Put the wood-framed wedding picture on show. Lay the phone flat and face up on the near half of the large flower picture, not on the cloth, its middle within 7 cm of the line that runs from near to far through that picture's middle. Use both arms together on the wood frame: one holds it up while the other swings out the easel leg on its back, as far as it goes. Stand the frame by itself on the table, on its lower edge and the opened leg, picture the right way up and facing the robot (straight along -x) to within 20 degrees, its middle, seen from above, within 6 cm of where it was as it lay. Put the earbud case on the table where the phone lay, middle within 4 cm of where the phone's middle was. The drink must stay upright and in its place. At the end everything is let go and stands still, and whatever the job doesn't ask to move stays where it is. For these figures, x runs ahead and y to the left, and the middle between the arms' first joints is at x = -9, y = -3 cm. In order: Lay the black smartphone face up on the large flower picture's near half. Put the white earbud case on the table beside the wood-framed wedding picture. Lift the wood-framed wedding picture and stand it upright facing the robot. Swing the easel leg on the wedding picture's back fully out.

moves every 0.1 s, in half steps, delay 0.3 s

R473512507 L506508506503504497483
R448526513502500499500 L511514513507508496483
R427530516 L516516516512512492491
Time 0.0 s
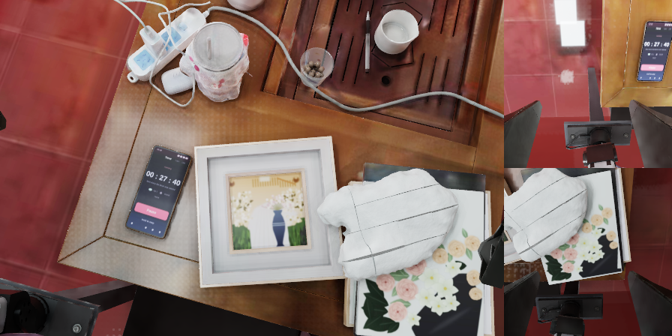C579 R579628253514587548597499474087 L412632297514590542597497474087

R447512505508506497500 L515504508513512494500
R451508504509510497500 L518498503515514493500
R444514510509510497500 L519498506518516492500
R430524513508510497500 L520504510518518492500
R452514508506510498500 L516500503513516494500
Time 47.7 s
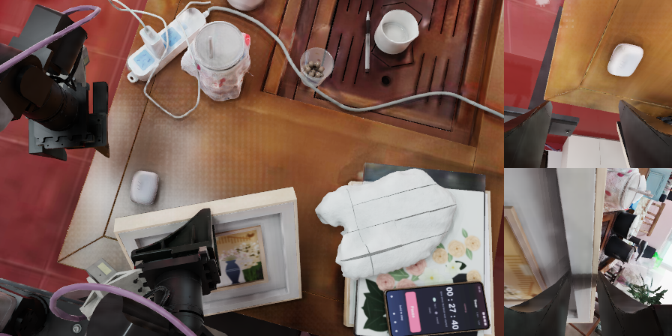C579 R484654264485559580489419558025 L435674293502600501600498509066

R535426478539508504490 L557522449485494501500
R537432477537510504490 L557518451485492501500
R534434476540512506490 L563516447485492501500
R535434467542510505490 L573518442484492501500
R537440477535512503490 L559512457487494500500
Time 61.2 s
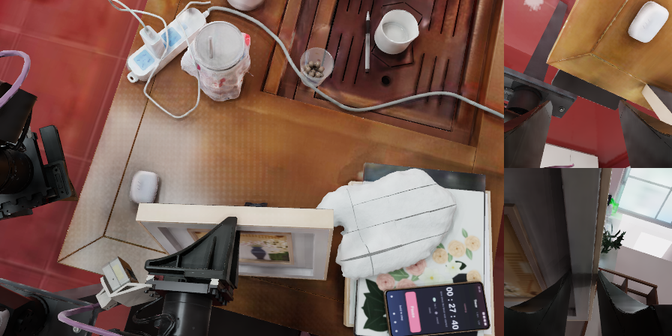C579 R494643264512530595487406532025 L426663272499599512596498529066

R499460530507514527490 L501492491
R501462534507514527490 L502496493
R500460532509514527490
R497460528510512524490
R496458527510512524490
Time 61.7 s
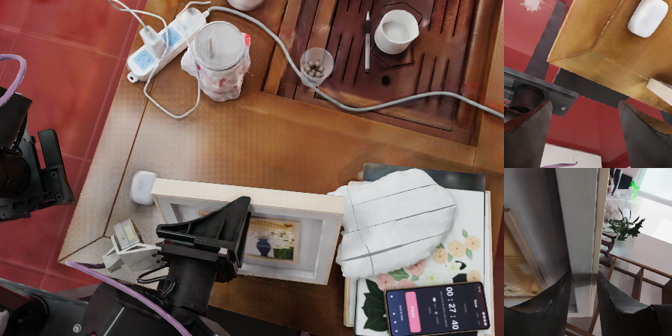C579 R498645270522537590494408539025 L426662271501599512596496527066

R496458527510512524490
R496458527510512524490
R496458525511510521490
R492454522514508523490
R489454518515506520490
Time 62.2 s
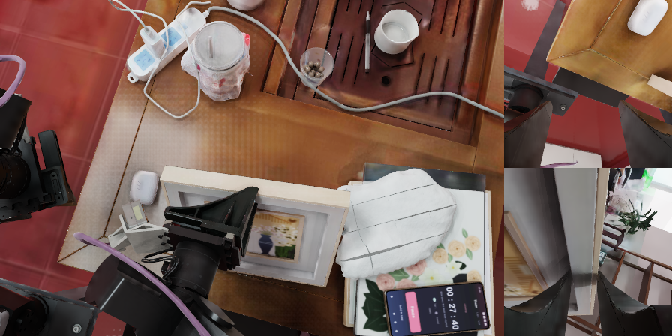C579 R501647273527541587498410543025 L426662271501599512596496527066

R488452515515504520490
R486452515517504520490
R488452515517504520490
R488452515515504520490
R489452512515504518490
R491458510513504515490
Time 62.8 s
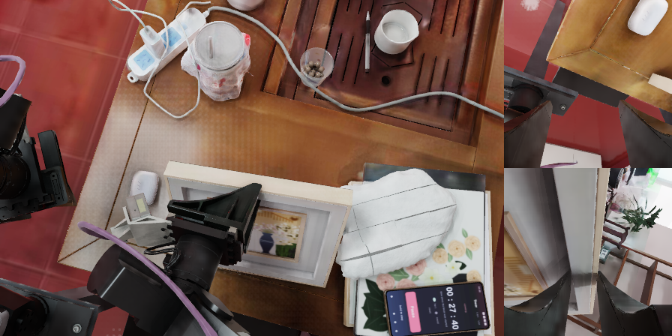C579 R501647274529542586500410544025 L426662271501599512596496527066

R495472504510502509490
R500484500506502504490
R502492499
R502492499
R500492500
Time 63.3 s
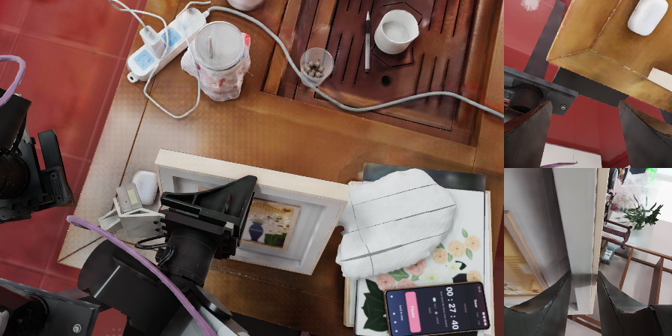C579 R500643276527539588507408539025 L426662271501599512596496527066

R499492498
R501494504500514500490
R503494508499526498490
R499504511503524501490
R497518509506516504490
R501518504503508503490
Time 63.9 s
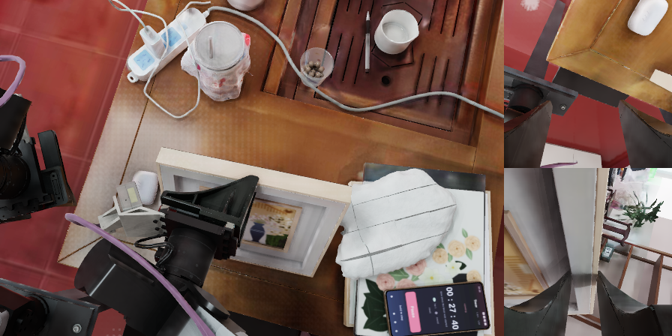C579 R500640276531540587507408539025 L426662271501599512596496527066

R504510501
R504522501498502494490
R503530501498502494490
R503538501496502495490
R505544496495502491490
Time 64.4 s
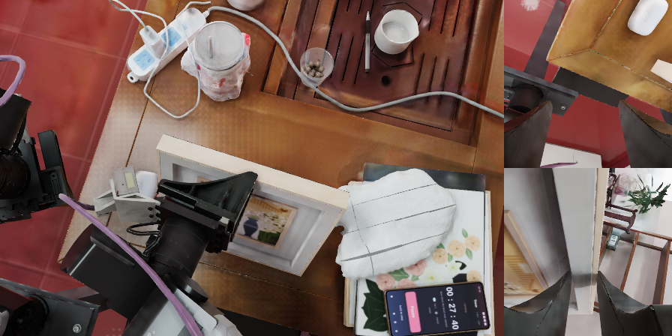C579 R500640277536538585513408536024 L426662271501599512596496527066

R506550494492502490490
R506552494492500488490
R504554492492500490490
R505552490492500490490
R505548490492500490490
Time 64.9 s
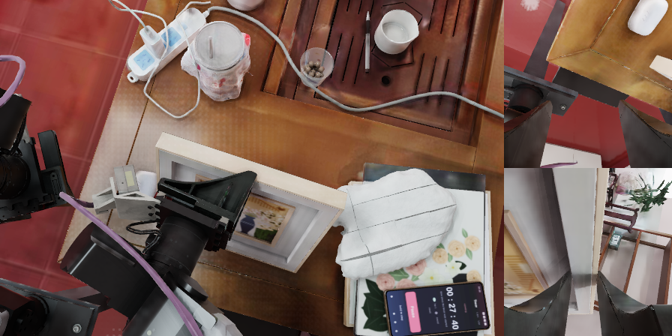C579 R499641277536538585516407534024 L426662271501599512596496527066

R504542492492500490490
R504538492494500489490
R504536494494500489490
R506534494494500489490
R506534494492500488490
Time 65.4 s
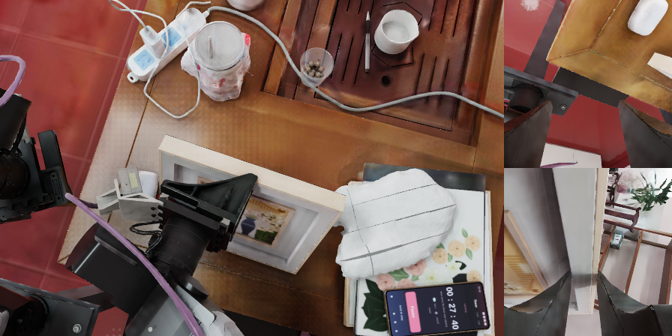C579 R500644277537538585516408535024 L426662271501599512596496527066

R504530494492498490490
R503518495496498493490
R501508497
R499504498
R499504498
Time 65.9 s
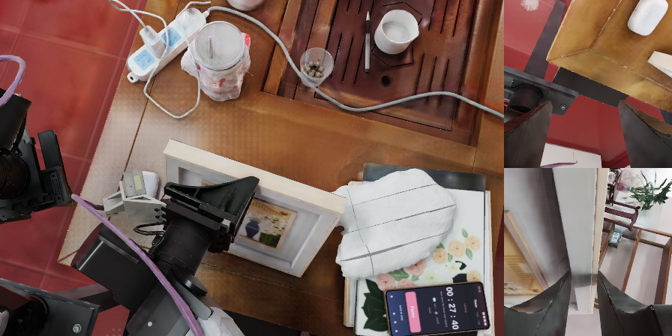C579 R500648277538538584513408536024 L426662271501599512596496527066

R499504498
R499504498
R499504498
R499504498
R499504498
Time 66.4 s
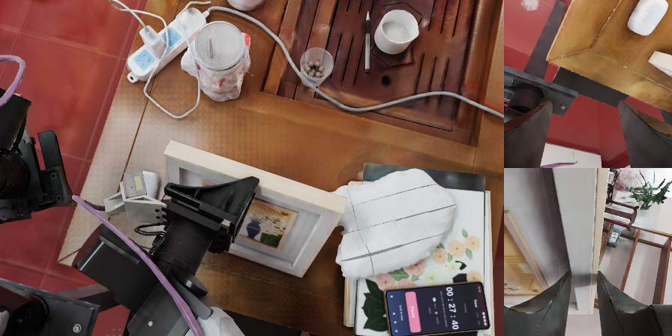C579 R500648277539538584512407536025 L426662271501599512596496527066

R499504498
R499504498
R499504498
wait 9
R500504500498500501524
R500504500498500501524
R498502501499500503521
R495496504
R495494504
R497494503
R497494503
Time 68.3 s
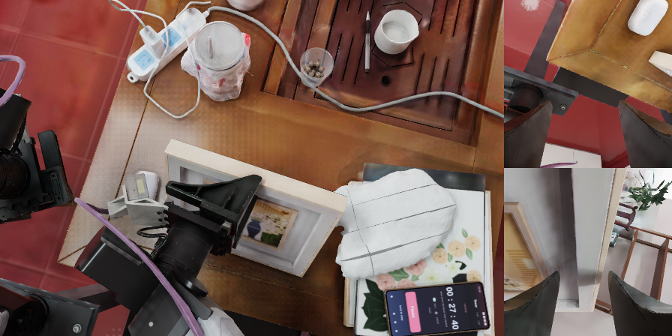C579 R501649276539538584509408538047 L426662271501599512596496527066

R497494503
R497494503
R490488489
R484482476
R486472458504494505500
R492468450506490506500
R520460447506480504500
R542458448504476501500
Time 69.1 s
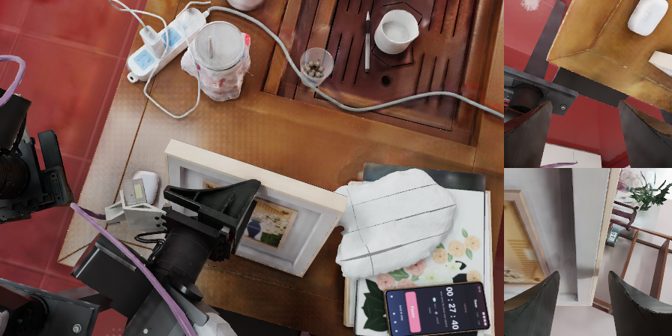C579 R500648273538540583509409539048 L426662271501599512596496527066

R548464454500472494500
R532484470496478487500
R521498476492480482500
R516506480492482484500
R518504477493482485500
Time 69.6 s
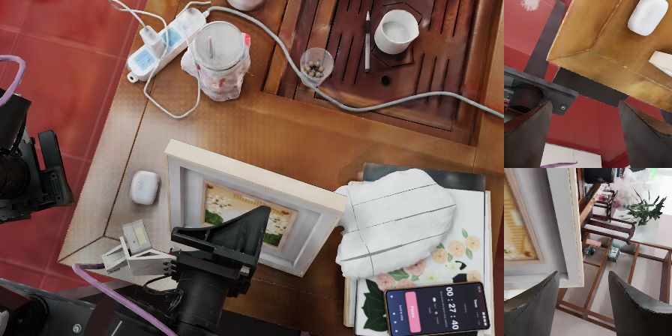C579 R504638264524537590514407535048 L426662271501599512596496527066

R518498479496482489500
R513500483497484491500
R512506485496486489500
R510508486494488489500
R510508486494488489500
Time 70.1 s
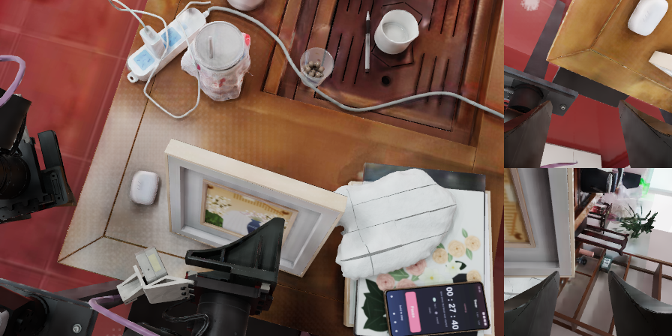C579 R508636260516537591507407536048 L426662271501599512596496527066

R508508487495488491500
R507512489497490491500
R502516493497494491500
R501516496497496491500
R499518496495496491500
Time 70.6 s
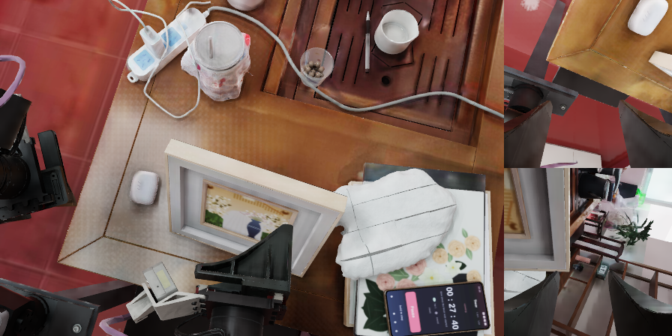C579 R510633258511537592504407537048 L426662271501599512596496527066

R499518498496496493500
R499518498496496493500
R499514498497496492500
R499506498
hold
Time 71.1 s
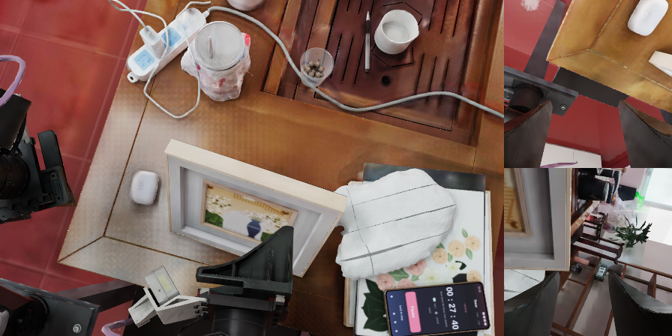C579 R510634258511538592503407538048 L426662271501599512596496527066

hold
hold
hold
hold
hold
